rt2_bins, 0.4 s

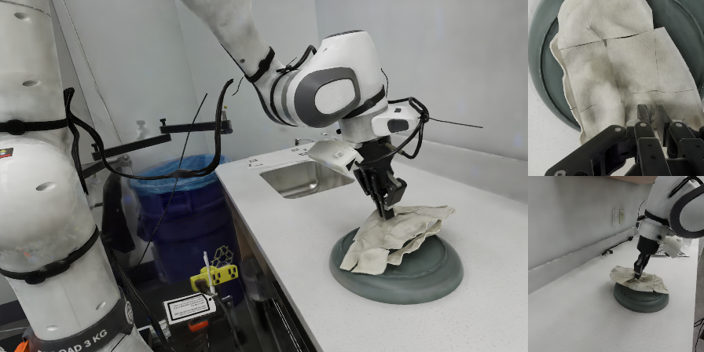R 548 47 98, 18 0 -98, -1 100 -1, 12. Camera 187 -449 404, 23 92 -31, 94 -30 -16

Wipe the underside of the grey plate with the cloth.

0 129 162 164 129 122 128 255
